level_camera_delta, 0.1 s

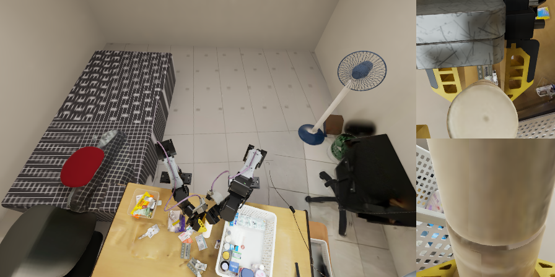R -5 1033 151, 74 -6 -67, -58 -58 -58, 35. L 27 968 190, -52 82 -23, 61 55 57, 71. Camera 1269, 0 84 54, 100 0 0

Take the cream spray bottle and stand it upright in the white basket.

R499493500498501499496 L490509491498499503494
